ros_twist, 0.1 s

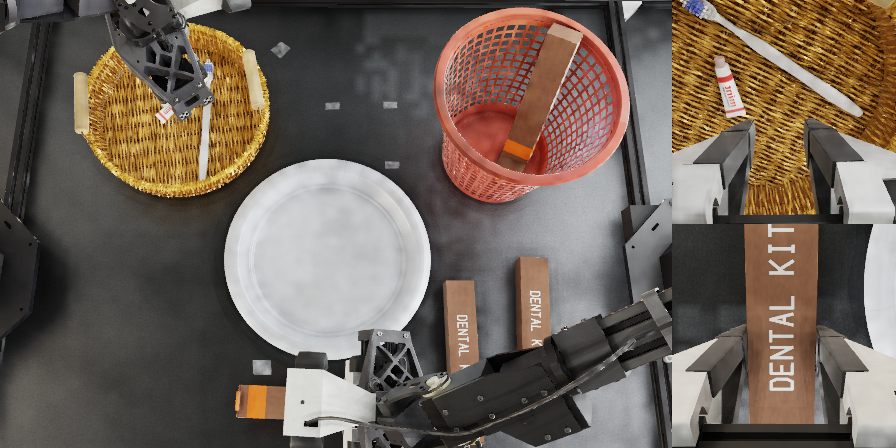R -149 -19 61, 3 36 -93, 100 -4 2, 34. L 218 184 105, 1 -5 -100, -81 -58 2, 27. Camera -155 2 803, 28 -1 -96, 0 -100 1

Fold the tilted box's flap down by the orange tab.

right_twist: {linear: {x: 0.170, y: -0.168, z: 0.074}, angular: {x: 0.08, y: -0.08, z: -0.20}}
right_gripper: {position: 0.000}
left_twist: {linear: {x: -0.174, y: -0.149, z: 0.068}, angular: {x: -0.33, y: -0.10, z: -0.76}}
left_gripper: {position: 0.028}
